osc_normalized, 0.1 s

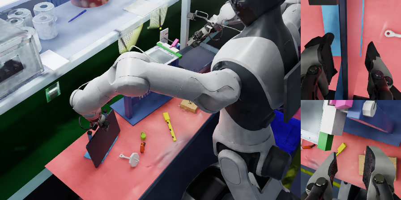R 397 -162 336, 51 51 -69, 19 -85 -49, 34. L 424 427 155, 12 -29 -95, -93 -37 0, 38. Camera -311 890 1140, 49 -52 -69, -73 -69 0

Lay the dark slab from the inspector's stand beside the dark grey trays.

[-0.034, -0.005, -0.017, 0.032, 0.004, -0.001, 0.43, -0.001, 0.001, -0.028, 0.000, 0.000, 0.000, 0.36]
